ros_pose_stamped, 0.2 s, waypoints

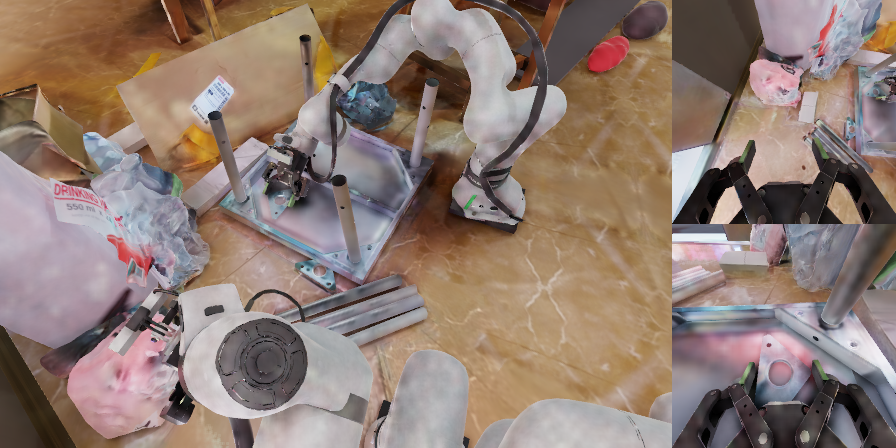R 569 -113 16, 9 84 -54, 99 -11 0, 86. L 351 441 412, 50 0 -87, 0 -100 0, 85. Camera 100 490 1024, 22 -50 -84, -92 -40 0
right_pose: {position: {x: 0.5688, y: -0.1128, z: 0.0156}, orientation: {x: -0.654, y: -0.585, z: -0.356, w: 0.321}}
right_gripper: {position: 0.0856}
left_pose: {position: {x: 0.3507, y: 0.4405, z: 0.4122}, orientation: {x: 0.966, y: 0.003, z: 0.258, w: 0.001}}
left_gripper: {position: 0.0850}

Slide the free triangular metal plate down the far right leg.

right_pose: {position: {x: 0.5684, y: -0.1134, z: 0.0127}, orientation: {x: -0.655, y: -0.585, z: -0.355, w: 0.320}}
right_gripper: {position: 0.0850}
left_gripper: {position: 0.0856}
